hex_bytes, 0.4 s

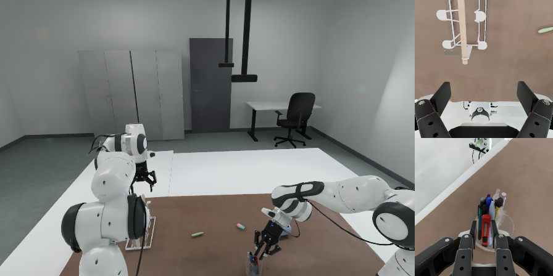R 236 857 727, -56 69 -46, -65 -2 76, 24. L -324 639 903, 5 99 -15, 99 -3 13, 88. Camera 976, 0 36 93, 100 0 0

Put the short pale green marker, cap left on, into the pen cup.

8027FE7FE800800800BA0800800800800800800012
